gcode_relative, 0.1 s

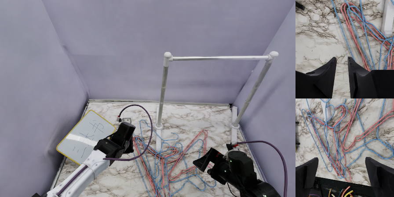R 216 -188 195, 70 31 -64, -18 -79 -58, 90. L 314 169 168, 64 -5 -77, 3 -100 9, 24. Camera -47 62 896, 69 1 -72, 3 -100 1

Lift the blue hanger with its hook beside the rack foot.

T2 G91 G1 X1.4 Y-6.9 Z-7.6 A-0.3 B1.0 C1.0 S23.3
